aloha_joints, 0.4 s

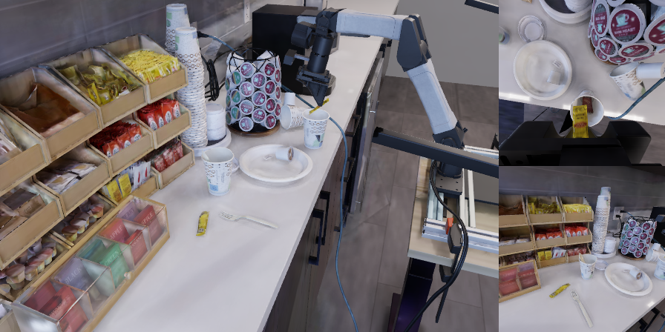R joints -8 123 123 -81 -6 -18, 405 -54 168, 18 9 -98, 18 -98 -6, 29. Camera 119 1219 681, 33 -80 -50, -92 -38 0
[-0.146, 2.145, 2.150, -1.406, -0.111, -0.310, 0.39]

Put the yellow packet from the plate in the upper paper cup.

[-0.152, 2.132, 2.180, -1.391, -0.077, -0.314, 0.36]
